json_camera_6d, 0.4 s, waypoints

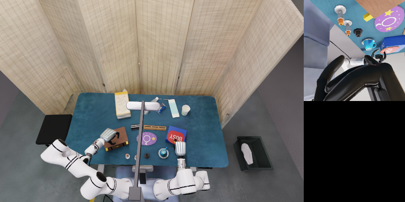R 190 355 1379, -52 -7 85, 4 -100 -6, 38, tips -24 99 117, -42 129 139, -43 79 93, -54 79 74, -68 84 61. L -265 296 1243, 66 59 47, 39 -80 45, 34, tips 31 93 120, 53 123 136, 49 78 87, 63 78 74, 72 83 55. Camera 1402, 2 -56 -83
{"right": {"position": [0.190, 0.355, 1.379], "rotation": [-0.851, -0.005, -0.525, 0.043, -0.997, -0.061], "gripper": 0.038, "thumb": [-0.024, 0.099, 0.117], "index": [-0.042, 0.129, 0.139], "middle": [-0.043, 0.079, 0.093], "ring": [-0.054, 0.079, 0.074], "little": [-0.068, 0.084, 0.061]}, "left": {"position": [-0.265, 0.296, 1.243], "rotation": [-0.639, 0.118, 0.760, 0.391, -0.801, 0.453], "gripper": 0.034, "thumb": [0.031, 0.093, 0.120], "index": [0.053, 0.123, 0.136], "middle": [0.049, 0.078, 0.087], "ring": [0.063, 0.078, 0.074], "little": [0.072, 0.083, 0.055]}}

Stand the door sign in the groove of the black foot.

{"right": {"position": [0.190, 0.342, 1.384], "rotation": [-0.851, -0.004, -0.526, 0.043, -0.997, -0.061], "gripper": 0.025, "thumb": [-0.023, 0.102, 0.114], "index": [-0.042, 0.124, 0.138], "middle": [-0.043, 0.079, 0.093], "ring": [-0.054, 0.079, 0.074], "little": [-0.068, 0.084, 0.061]}, "left": {"position": [-0.265, 0.296, 1.243], "rotation": [-0.639, 0.118, 0.760, 0.391, -0.801, 0.453], "gripper": 0.039, "thumb": [0.031, 0.093, 0.120], "index": [0.053, 0.123, 0.136], "middle": [0.049, 0.078, 0.087], "ring": [0.063, 0.078, 0.074], "little": [0.072, 0.083, 0.055]}}
